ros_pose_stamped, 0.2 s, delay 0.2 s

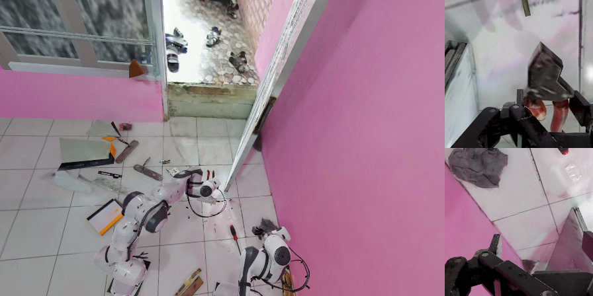R 349 -358 397, 48 0 -88, -1 100 -1, 87. L 640 8 123, 52 -2 -85, -7 100 -6, 55. Camera 2 2 1565, 56 0 -83, 24 -96 17
right_pose: {position: {x: 0.3487, y: -0.3577, z: 0.3965}, orientation: {x: -0.007, y: 0.968, z: -0.003, w: 0.249}}
right_gripper: {position: 0.0873}
left_pose: {position: {x: 0.6396, y: 0.0076, z: 0.1230}, orientation: {x: -0.042, y: 0.961, z: -0.022, w: 0.271}}
left_gripper: {position: 0.0547}

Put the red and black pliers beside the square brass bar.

left_pose: {position: {x: 0.5873, y: 0.0250, z: 0.1042}, orientation: {x: -0.077, y: 0.957, z: -0.011, w: 0.278}}
left_gripper: {position: 0.0146}
